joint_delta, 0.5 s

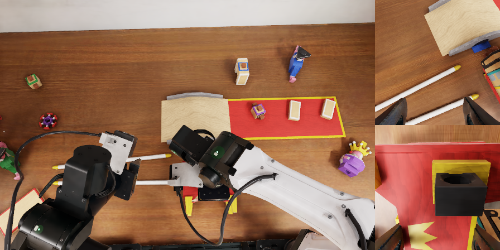R joints 51 91 67 -65 0 -39, 174 -31 119, 0 1 -100, 100 -1 0, 56. L joints -24 42 41 -47 -1 -1, 218 161 196, 61 -25 -75, -37 -93 0, 49. Camera 66 30 793, 36 -1 -93, -3 -100 0

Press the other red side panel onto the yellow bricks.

R495500492506497489459 L500500500500500500501
